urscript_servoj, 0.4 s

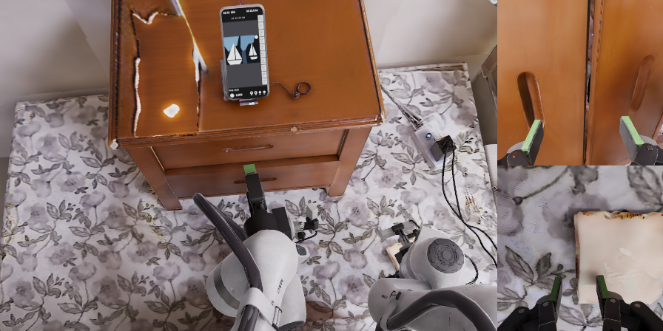R joints -11 0 4 -170 -2 171 -26, 322 -352 27, 2 -1 -100, 38 -93 2, 40. L joints 38 -36 -76 -142 80 158 -40, 496 18 300, 92 18 -34, -33 -7 -94, 85. Camera 147 -17 1348, 34 4 -94, -1 -100 -4
servoj([-0.1971, 0.0051, 0.0743, -2.9674, -0.0303, 2.9901, -0.4485]) # right
rq_move(136) # right
servoj([0.6573, -0.6252, -1.3338, -2.4740, 1.3961, 2.7537, -0.7004]) # left
rq_move(0) # left

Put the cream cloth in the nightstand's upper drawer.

servoj([-0.1969, 0.0887, 0.0632, -2.9312, -0.0575, 3.0256, -0.4273]) # right
rq_move(135) # right
